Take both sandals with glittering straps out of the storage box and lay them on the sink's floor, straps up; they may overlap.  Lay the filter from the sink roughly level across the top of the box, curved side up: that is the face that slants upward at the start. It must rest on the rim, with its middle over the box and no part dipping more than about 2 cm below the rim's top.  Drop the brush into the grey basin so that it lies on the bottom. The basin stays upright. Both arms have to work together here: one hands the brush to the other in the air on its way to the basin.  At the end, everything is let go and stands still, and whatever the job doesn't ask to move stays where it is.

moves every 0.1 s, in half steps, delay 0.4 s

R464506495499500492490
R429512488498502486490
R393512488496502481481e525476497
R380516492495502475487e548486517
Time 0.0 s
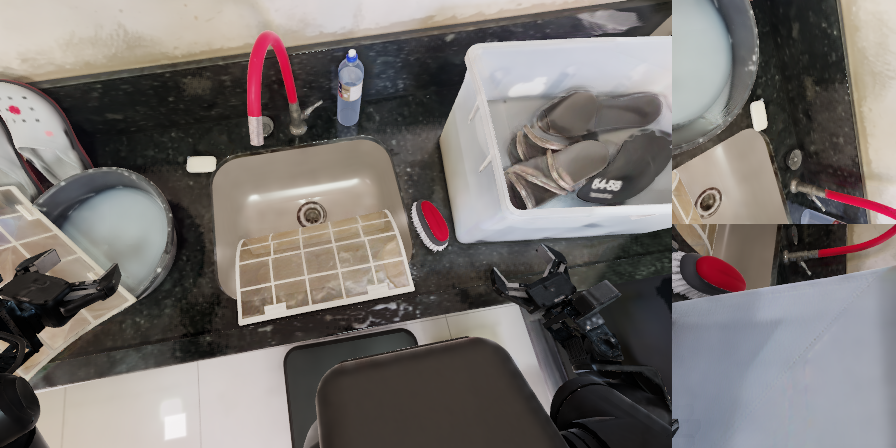C573 R590667290460526588591499542107e604629159 L398639281518559578598498478107e410644179

R375514501494496473481
R387510515496496473488
R408496536499498476482
R425492546501498478487e511598598
R444486559503498478490e501598613
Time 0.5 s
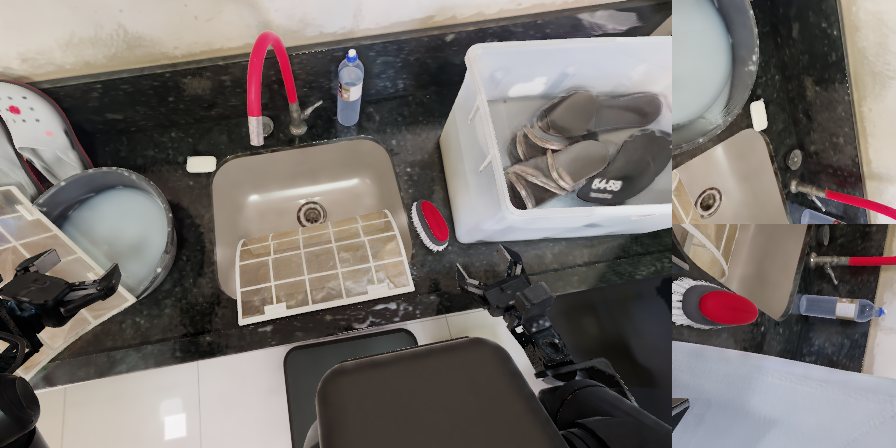C573 R571671289470536588590481539086e607629161 L398639281518559578598498478107e410644179

R455484567503498478500
R470480571504498482500
R478480572504498484500
R492488561502500484500
R495486554504498488500
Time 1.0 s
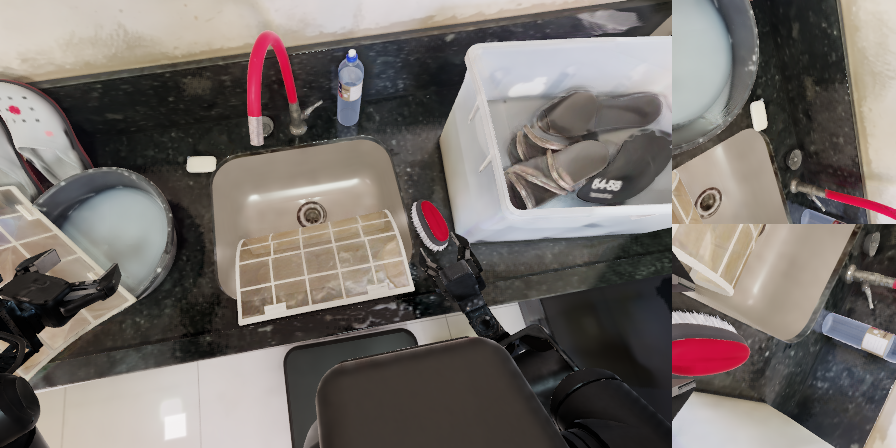C573 R555675297481547586583461540065e609647180 L398639281518559578598498478107e410644179

R498490532503498494500
R500494514
hold
hold
hold
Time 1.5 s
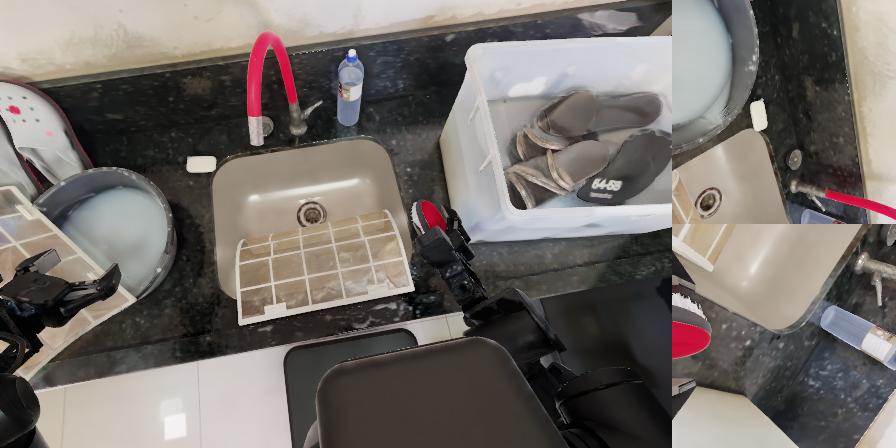C573 R552673310487549586577451540064e607660203 L398639281518559578598498478107e410644179

R504526515500504498500
R510552528500508498500
R514560528500510500500
R515552522500510500500
R509528509498506500460
R504506501498502502460
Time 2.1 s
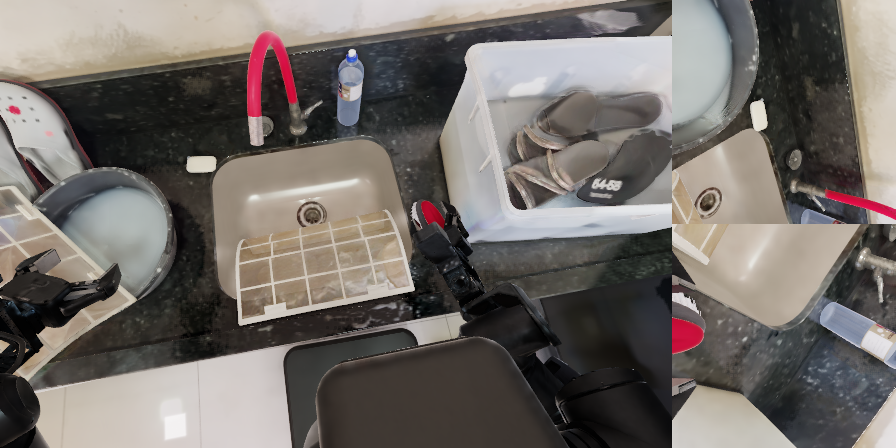C573 R553676313488548587577449539064e606660205 L398639281518559578598498478107e410644179

R502496500500500502460
R502504498498500500460
R500504498498500500460
R500504498498500500460
R500504498
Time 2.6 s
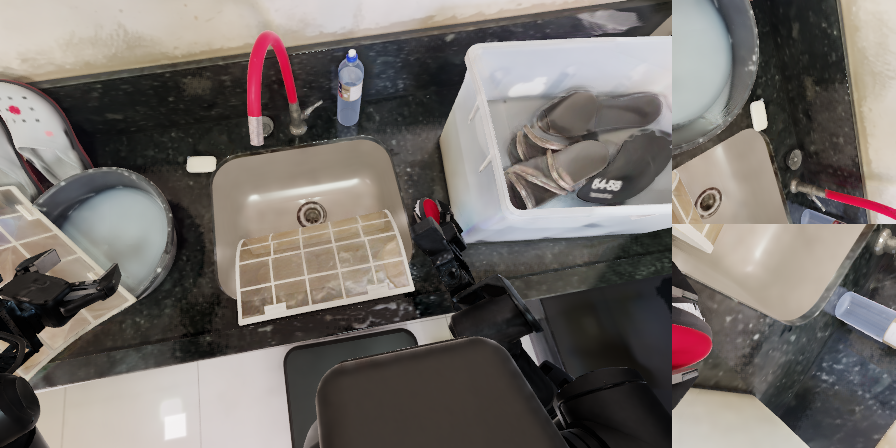C573 R554682317492548588579449535050e603661203 L398639281518559578598498478107e410644179

R500504498
R500504498
hold
R479470489501494508490 L535498497506510489500
R458438480500488516490 L571496495511520477500
R431406471504476531490 L600496491515528466493
R414394466507466541490 L614496489515532460493
R420400461506466545460 L616498489516532458491
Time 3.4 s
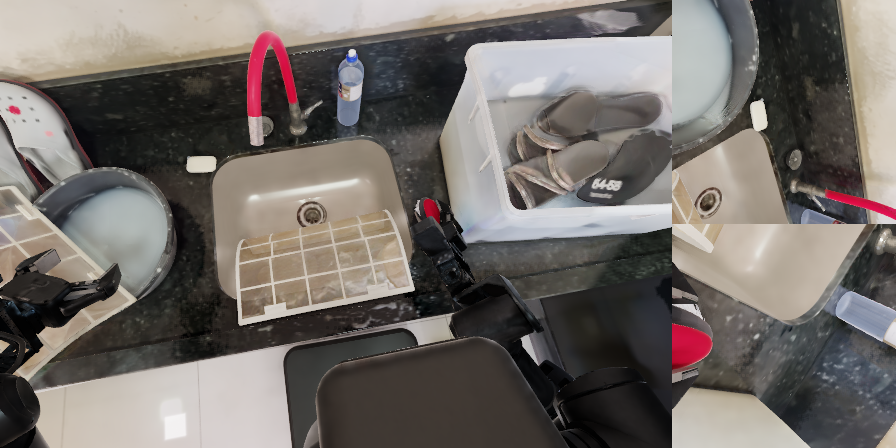C573 R555682317492548587579450535049e603661203 L398639281518559578598498478107e410644179

R427408460504466545460 L616502489516532458495e558536486
R429414458504466547460 L616504489516532456494e561532482
R431416458504466547460 L613510487512532455495
R433418457500468544460 L615510487512532455495
R431416456500468544490e488506500 L617510487512532455500
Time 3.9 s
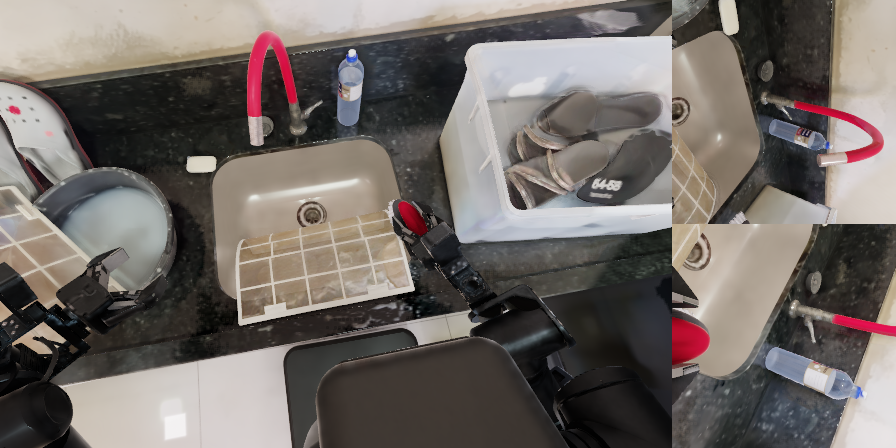C573 R534662307454539580578475557042e603660199 L426638279557536574582472450098e423654179

R427408454502466547490e492506513 L619510488510534453500
R432412452502466543490 L619510488510534453500
R437418455501470538490 L618508490510532453500e540508489
R443422456499472536490e492512531 L618506490510532455500e529504492
R456436466500480528490e509508538 L609508488507530461500
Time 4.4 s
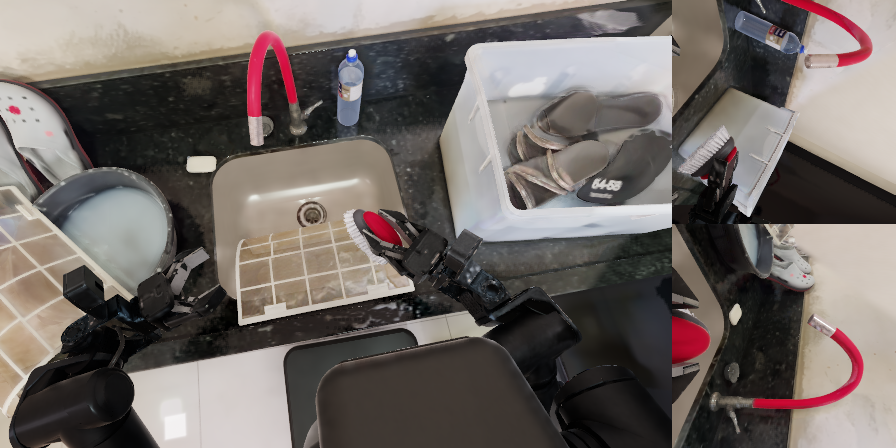C573 R514641294420513558559506580042e599660195 L455639276583500556550455426092e438661176

R467452473502484518490 L598502491509526465500
R480470483501490510490 L579496496508520473500e508506513
R494484497e521498523 L565492499505516478500e490502511
R500492502e526496520 L535500497501510492500
L512500500
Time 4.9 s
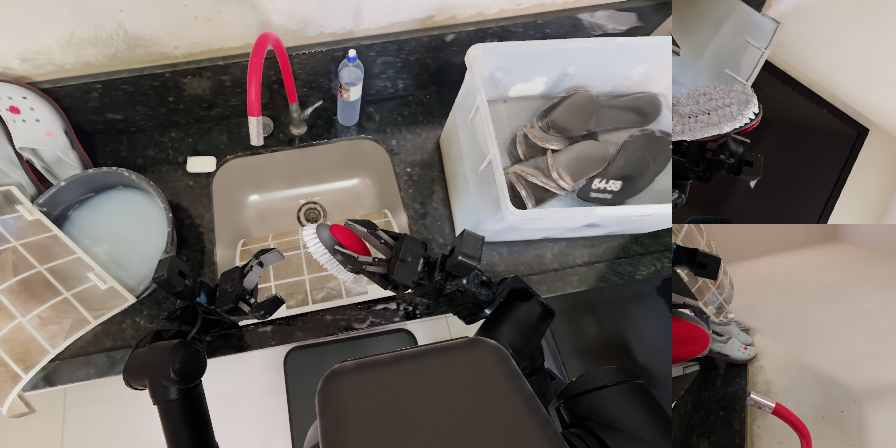C573 R500624283408487537534522592041e597663200 L482640273588462530509452413091e449664176

R500494500
R502494500
R500494500
hold
R500498500500502500466
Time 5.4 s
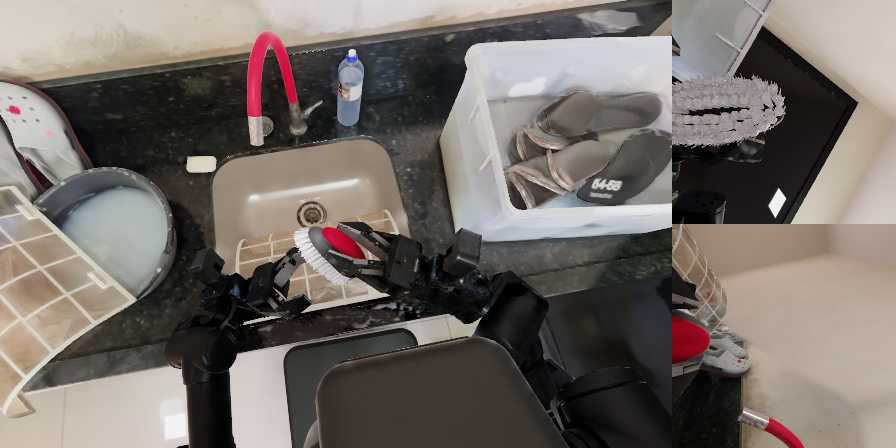C573 R499622282407485534530523593041e599663203 L493639273585451521496454411091e450665178

R500498500500500500467
R500500498500500500467
hold
hold
hold
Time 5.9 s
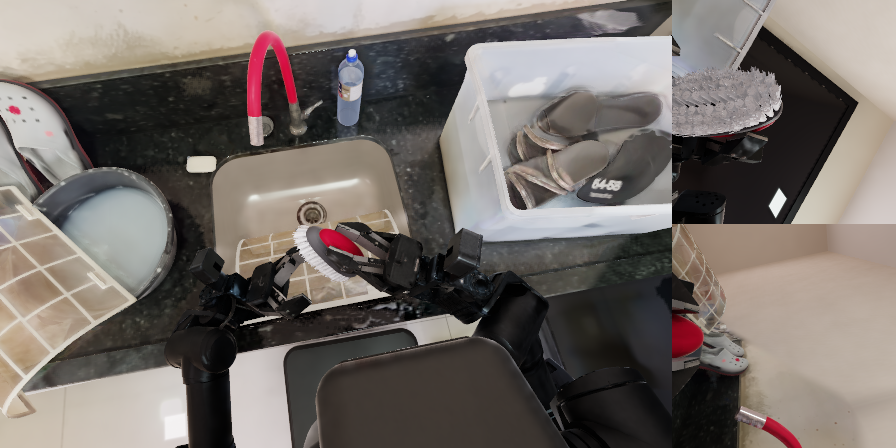C573 R499621282408484535531522592034e599663203 L493639273585452521496454411091e449665179

hold
L514496504507506495500
L527490508513512492500
L541484512518518486500e485510552
L547480514520520485500e479508564
L545486512518520488500
L541484512517518490500
L531486510513514492489
L525488509511510491489e482498542
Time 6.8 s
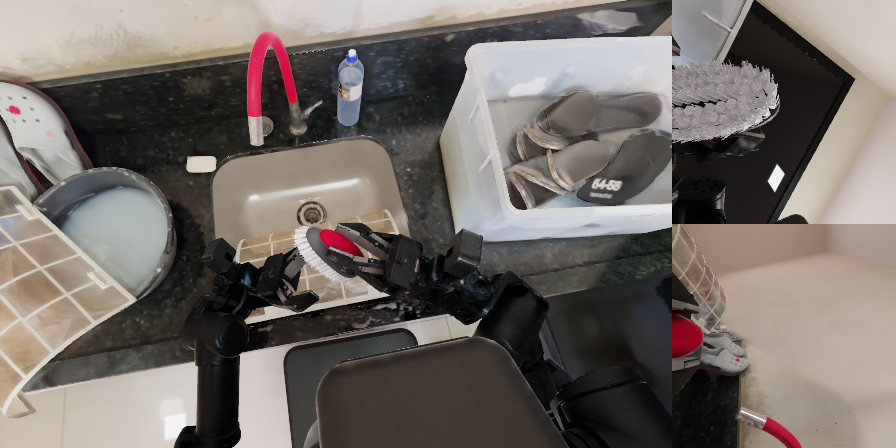C573 R499621282408484535531522592034e599663203 L498636275582444509485464408091e449666185

L513494506507506495460e466494526
L508502499502504502460
L502500498500500502460
L502498500500500500460
L502498500500500500460e484496502
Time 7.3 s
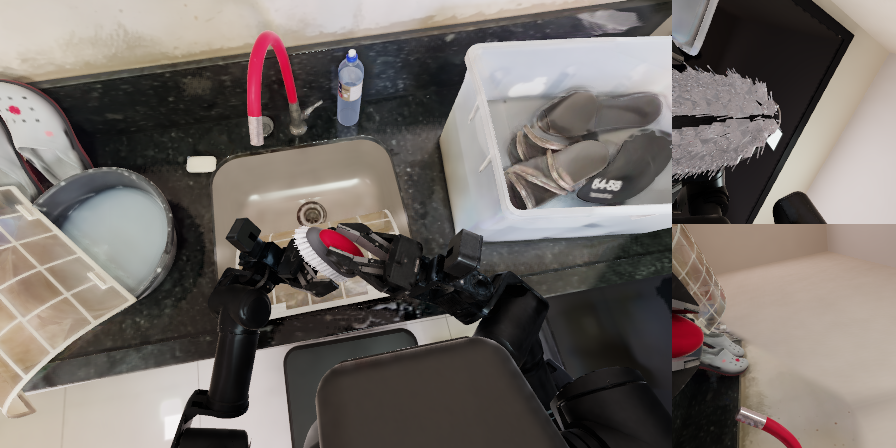C573 R499621282408484535531522592034e599663203 L505633277577437492471477407077e448667197

L502500498500500500460e484496502
L502500498500500500460
hold
hold
hold
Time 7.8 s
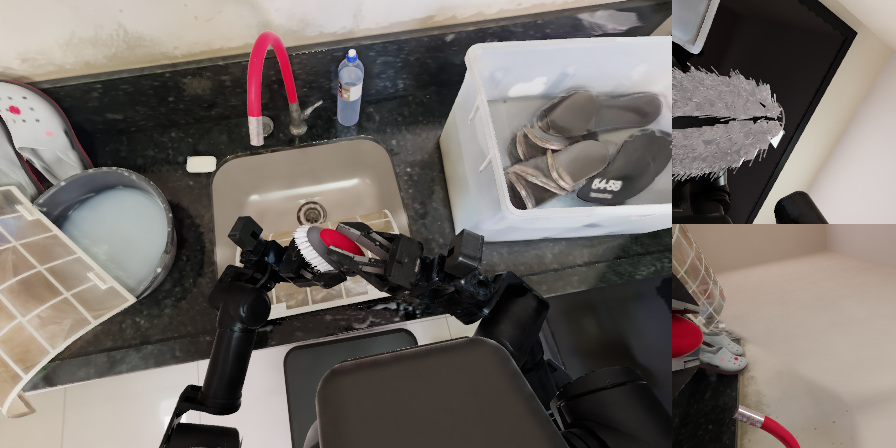C573 R499621282408484535531522592034e599663203 L506633277577437491471477407053e444667199

R498502500500498500540
R500502500500498500540
R500500500500500500540
R501500504500502498533e524494517 Le479494503
R521480511508498489520e541494554 L467512504497494508490e457486488
R540460517519492480511 L437530506492488517490
R553448539528492469500 L418524509484474526490
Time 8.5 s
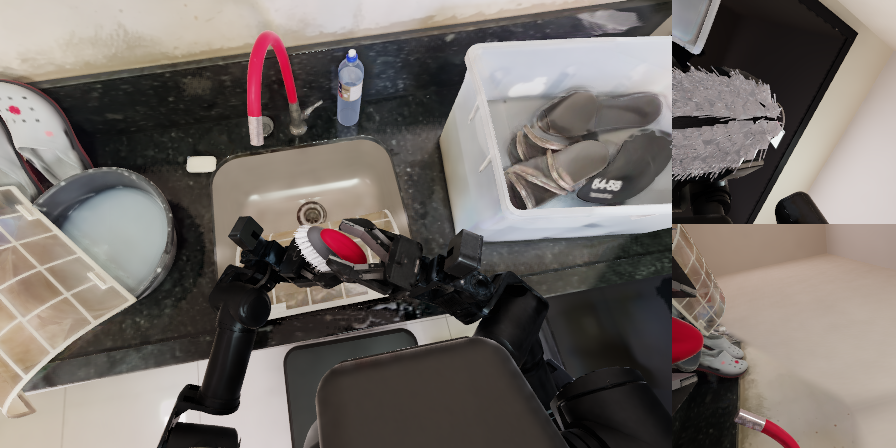C573 R499621282407484534530522593064e600663205 L506633277578437491471477407053e443666198

R555458554530492458500 L418516509477468533490
R559462569531494452500 L423504506475466535490
R562466577527494449500e568408671 L429500505475466537490
R571470586519496448500e574378653 L431498503475466537490
R579474591513496445500 L433496503475466535490e458448438
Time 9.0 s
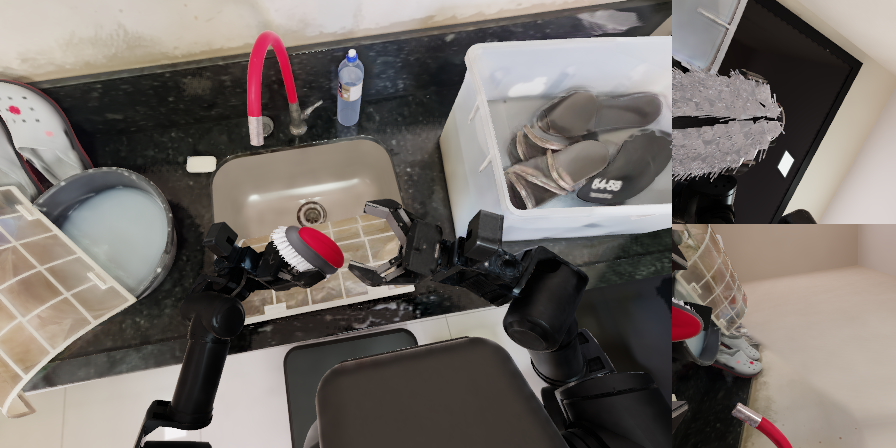C573 R506617285404498526526510596091e608659221 L495637279585448507486466407053e432662192

R588478593507496446505 L433496505475466535490e465450447
R597482592501498446505 L430494507475468535490
R603490587499500447505 L428496511473468537490
R604492579498500451500e545362514 L428496512473468537490
R608500569498498455500 L423496514473470535490
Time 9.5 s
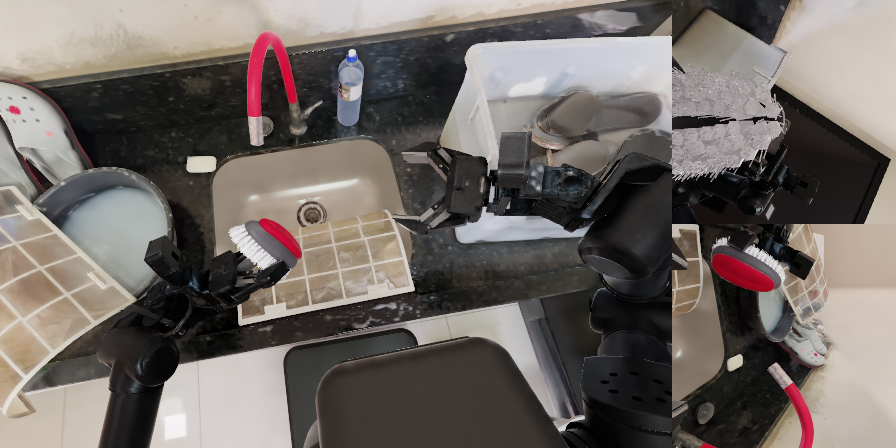C573 R522614303410539519516487598091e623636256 L477638282589483543528447420053e418649176

R609506563498498457500 L419498515473472535490
R616516552497494459500 L409502520471472536490
R621522545497492461500 L402504523469472536490
R628532535499490464505 L391510528469472534490
R626538527501488466505 L385514531467474534490
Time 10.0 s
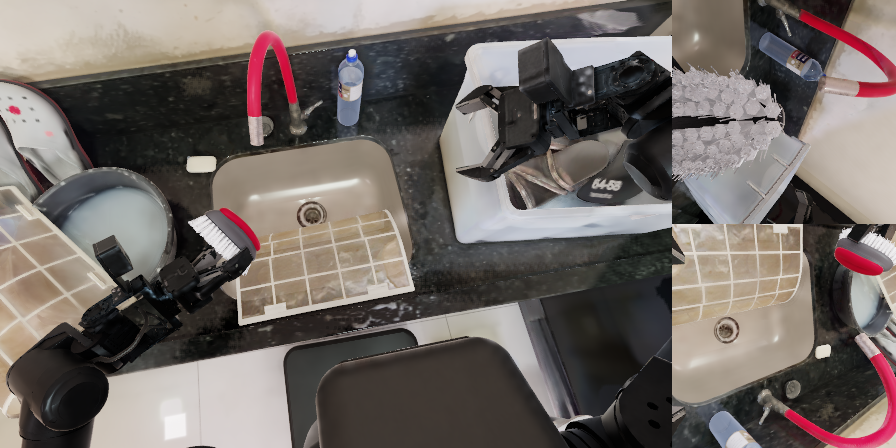C573 R548615321434574514505486599096e635605263 L458638285572523566565444449053e408636171

R627546517502486470505 L379522532463476531490
R626550509501484474500 L374528536463476531490
R629560503501484476500 L374538536464476529490
R625566499503482478500 L378544534464478525490
R620570496502484482500 L381556530465480523490
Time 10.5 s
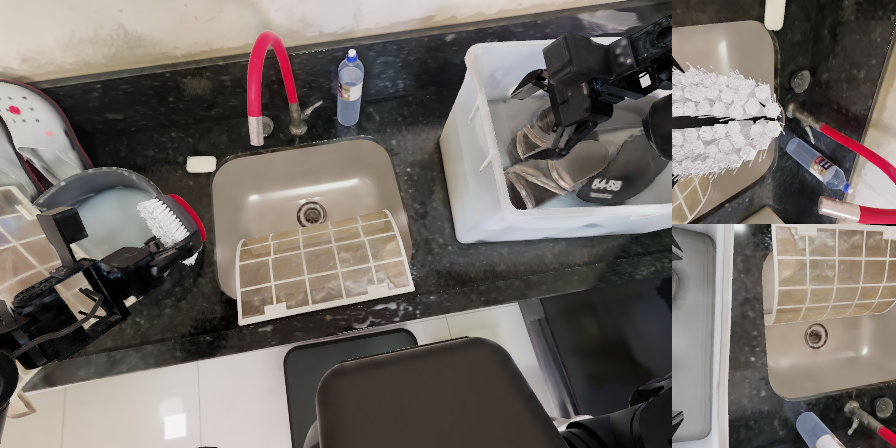C573 R578622330462592507489488599101e640596257 L432642290542562567589458483053e395617179

R614572493502486486500 L383564531465482523490
R596570493501488492500 L395576528467484522490
R582566493499490496500 L404586523469484520490
R559556496 L428590512474486517490
R542548500500498502500 L446586509480490513490
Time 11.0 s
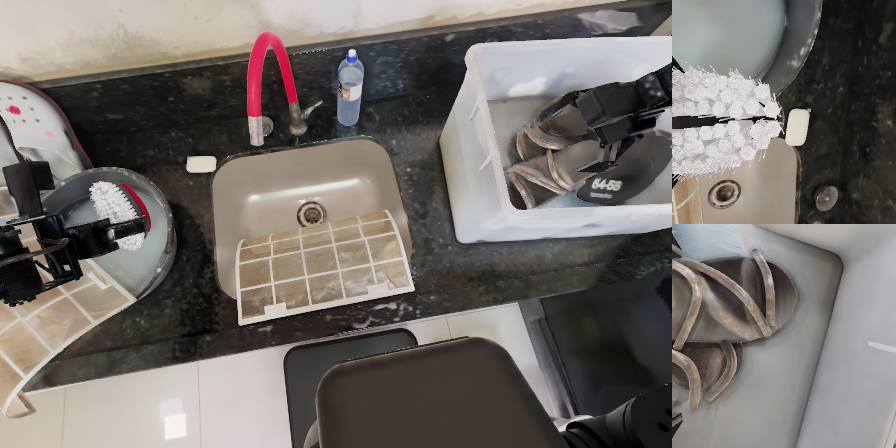C573 R607637330480598505469488594102e645594247 L401653299513586549597480510053e388594197

R522526501 L471572504487494508490
R510510499 L482560502489494507490
L494532501494496503533
L498512502498500502533
L499500504502500502529
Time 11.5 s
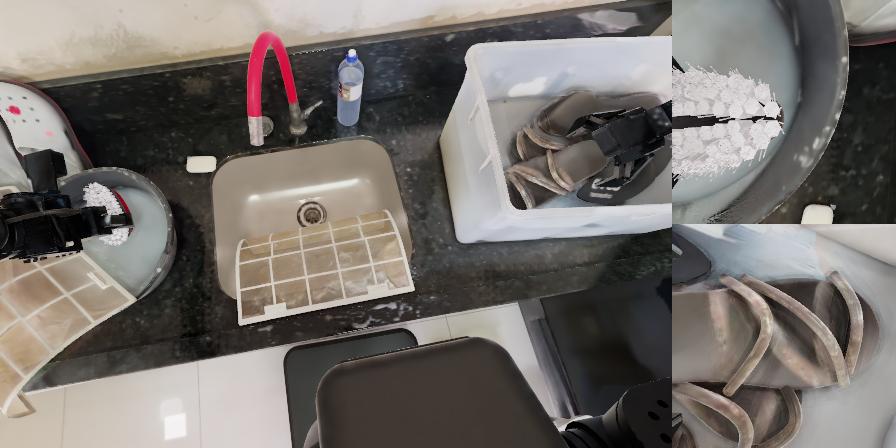C573 R623651329482598504462490592102e646594244 L382672304496595530597497524053e391582218

L499500504502500502511
hold
L499498504
hold
hold
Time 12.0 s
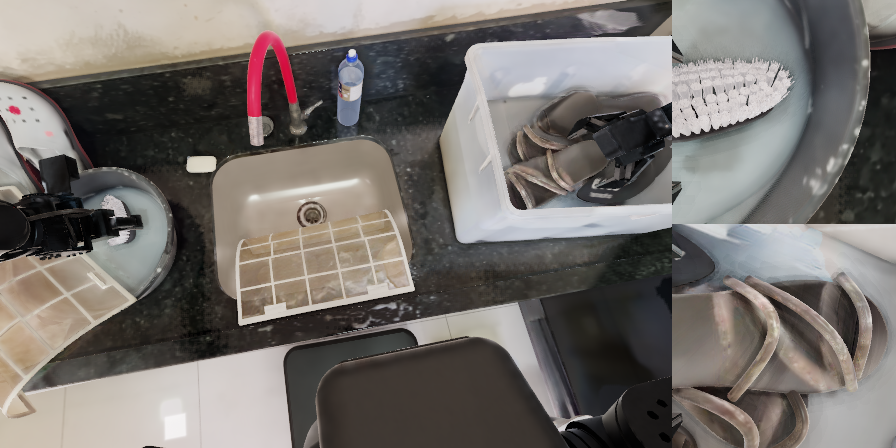C573 R624651329482598504462489592102e646594243 L381678303493596527597500525085e392582223

hold
hold
hold
R496522501 L508466497498500498500
R492544503 L519430496
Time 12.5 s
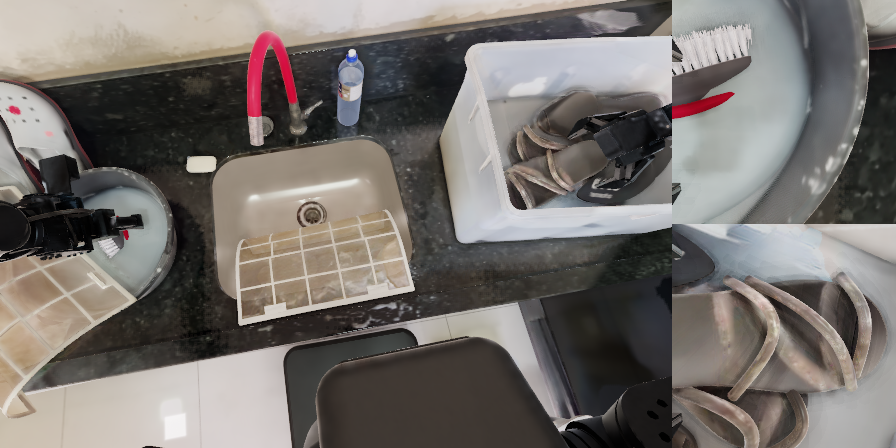C573 R624651329482598504462489592102e646594243 L381677304493596527597500525085e392582222

R490550501 L549408494497502490500
R490544501 L576404488494504481500
R494524499498498500495 L600432479492504473500
R498510500498498500495 L615460473490504468500
R500500500500500500460 L622496462486506468495
R498498500500500500460 L623514458484506468495
R498500500500500500460 L619532455484504468492
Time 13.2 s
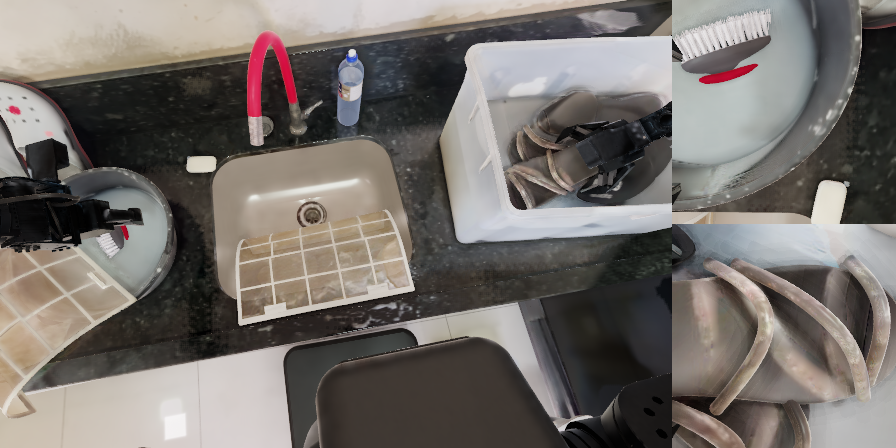C573 R622660330481598504462489592102e646596244 L393661300504597522597491524085e392577220

R501506494496500499460 L615546453484502468495
R501506494496500499460 L603570455486500472495
R501506496496498497460 L588588459487500478500
R501498496 L565592466488500486500
R499490496 L546588474491500493500
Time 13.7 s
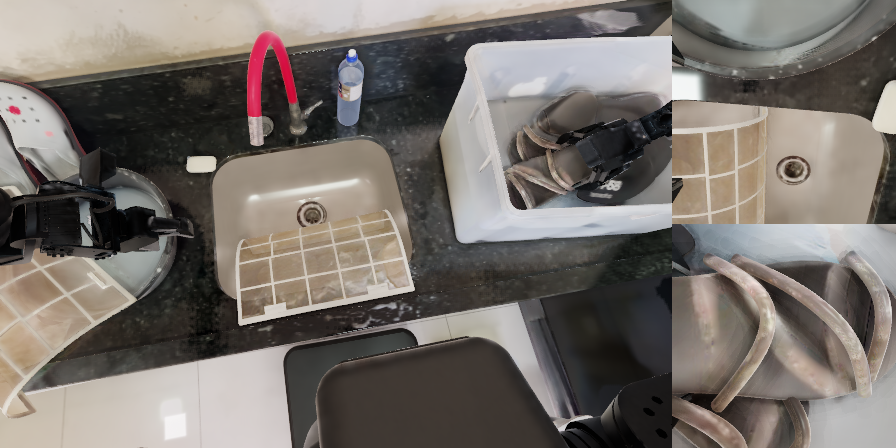C573 R622659331481598505462488592081e646596245 L424661292533594511591465524079e393577220

R499492496 L530574484
R498494500 L522562485
R498494502 L511534491
R498494502 L505512495
R498494502
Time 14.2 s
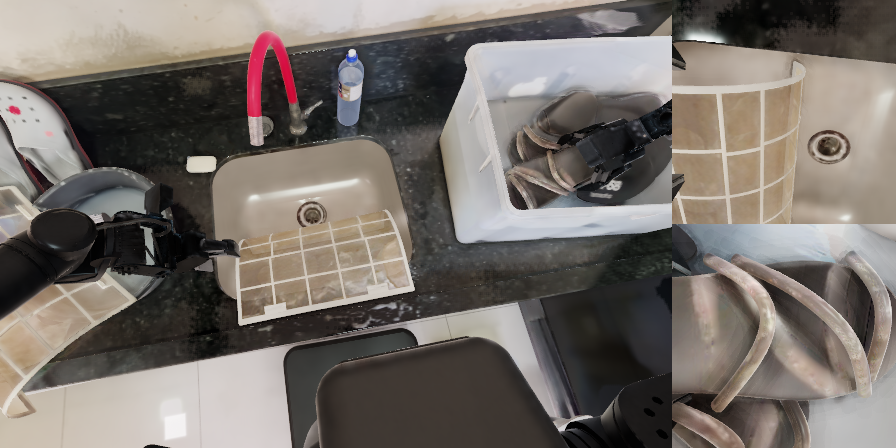C573 R622659330482598503461490592081e646596245 L442680285546589504585455528075e393583226

R498494502
R498496502
hold
hold
hold
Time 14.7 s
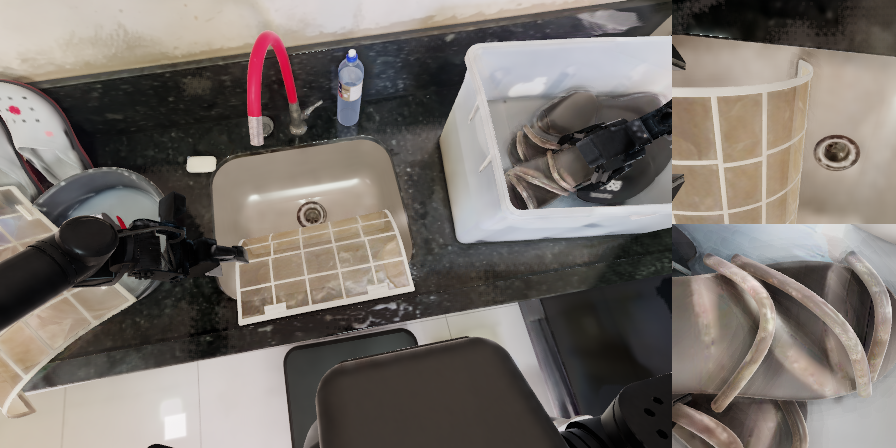C573 R622658330482598503461490592081e646596245 L444686284546589503585455528075e394585228

L512524500
L526546499
L533556494
L531554494
L525546495
L521538497
L506516497501498492495
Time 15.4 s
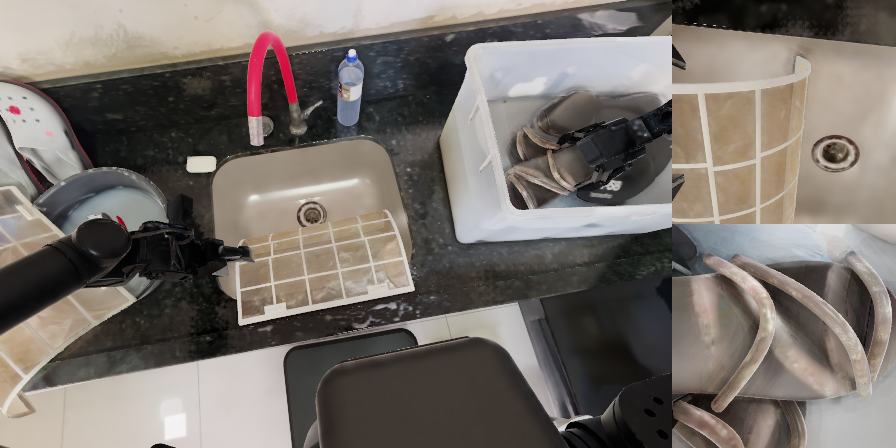C573 R622658330482598503461490592081e646596245 L447692285546589504584455528075e395587231

L495498495502496484495
L486492496502494488463
L488490498501496492465
L494492499501498496475
L494498499500500500486
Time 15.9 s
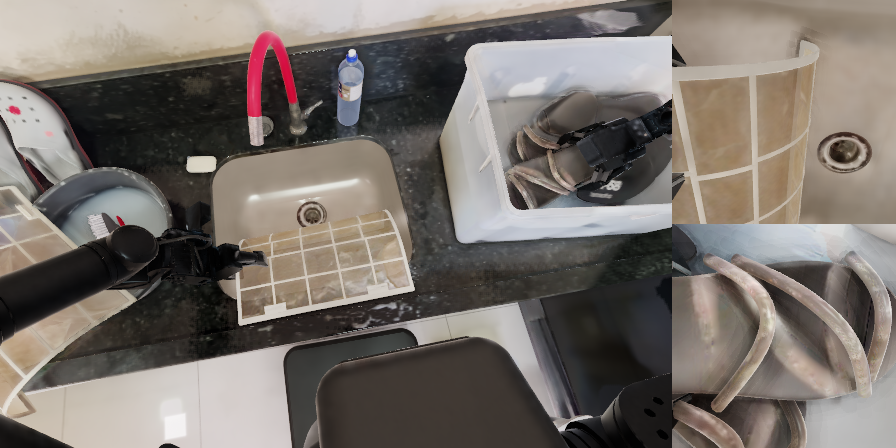C573 R622658330482598503461490592081e646596245 L452699285550586504582451528073e397591236

L496502497500500502487
L496502497500500502487
L496502497500500502488
L496502499
L496502499
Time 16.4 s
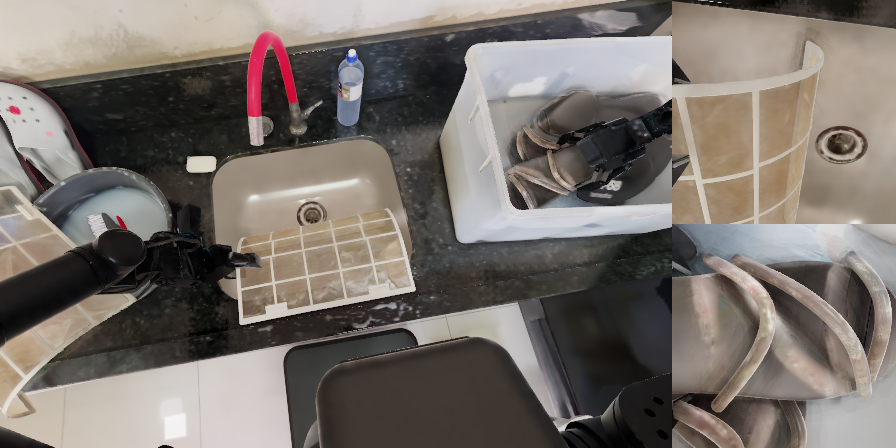C573 R622658330482598503461490592081e646596245 L450698284555583506579446530050e396591233

L496502497
L496502497
L496502499
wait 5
R502464502502502502490 L500486498500500498490
R504428503 L499470496501498496490
R497390508508504503490 L501452496503494492490
R483372508507506505490 L506440499504492488460
R460368509509508505490 L510426501504492484461
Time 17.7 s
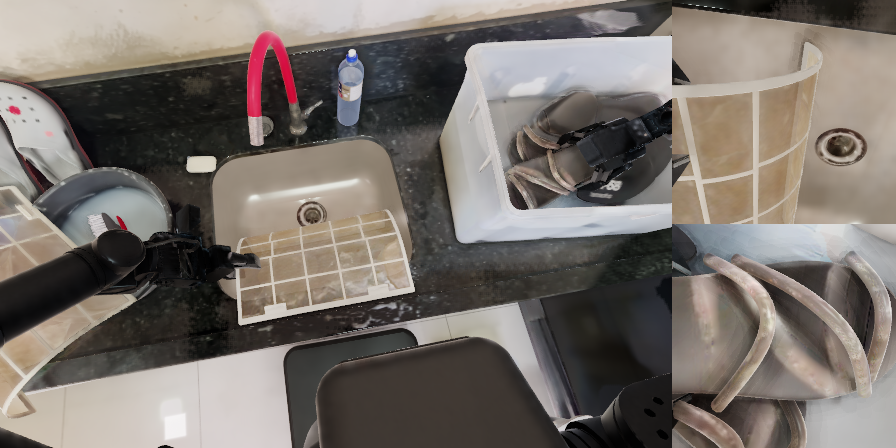C573 R622657330481598503461490592081e646596245 L450698284554584506579447530050e395591232

R444374511514510504490 L510420499504492482468
R420386509516510502490 L510410499507488479474
R408396510520510503490 L514402498509486477477
R388414509526508499490 L520390501512484471481
R382428510531508494490 L524380501514484468484
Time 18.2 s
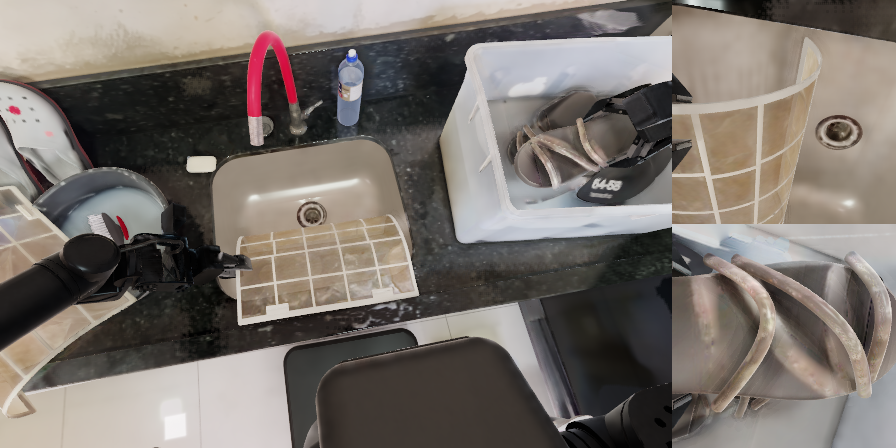C573 R619633330479598507467486593081e646592244 L449688283558581509575443533028e392589224

R368452508538502491490 L532372500516484468487
R362470506540500489490 L538364503518484468490
R363494498540498489490 L516368502533492480492
R364508494540494489490 L488376500549498494495
R369518482535492495490 L466384501554498505500
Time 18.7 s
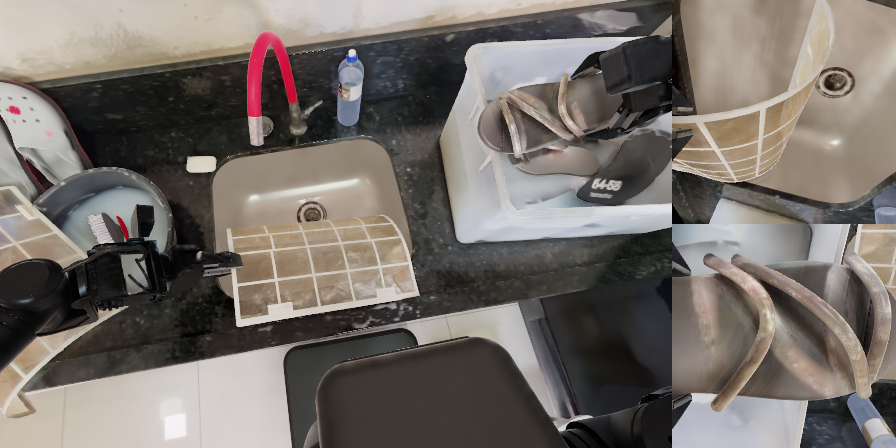C573 R593609334483594531478466591081e643593252 L452662281571566523556426537010e388594202

R369524470528490502490 L454392500551498511500
R376532447516486518490 L445398501544498516500
R381540427504482531490 L442400498540496519498
R401556422495484540490 L442404498534496521498
R416572422488484541490 L442408498529494522498
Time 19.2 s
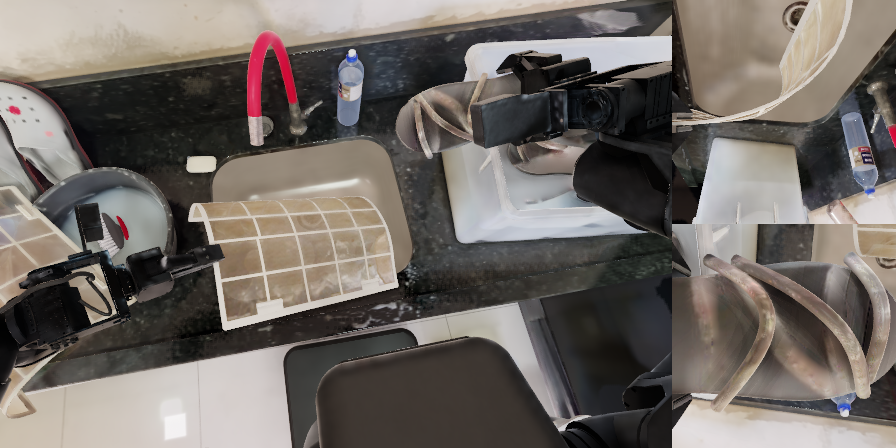C573 R562607333489578562476438574081e633599267 L450635280573551545551415514004e391608182

R434582433487486537490 L446414499521494521498
R445586442488490533490 L450418497517494520498e492468499
R454590451486492528490 L454426498511494522498e492462501
R457592456487492524490e485626415 L456436496507492521498
R463598463489496523490e485620399 L462442497506492517498
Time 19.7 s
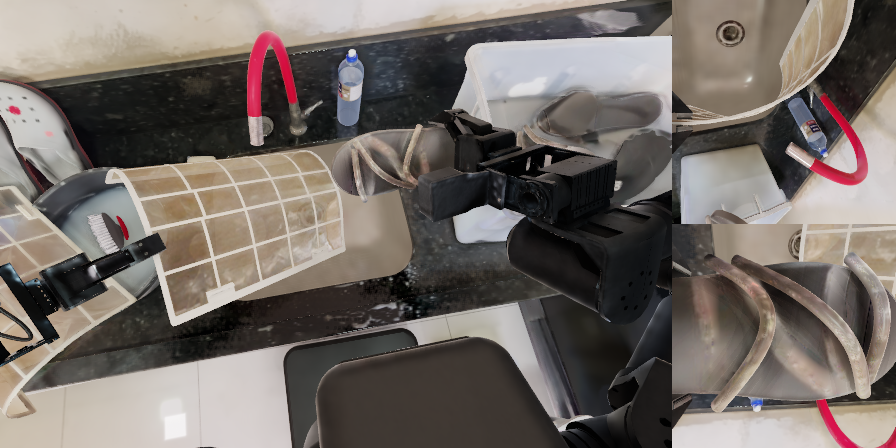C573 R537618317460568561487430570081e624613271 L434615280560551561568427495003e393612178

R462608467487498520490 L466444495504494517498
R466608471486498516490 L472450496502494514498
R468602480488500515490 L476456497500494512498
R478586487490502511490 L482464498499496510498
R483574492491502507490e488532442 L488466498499498508498
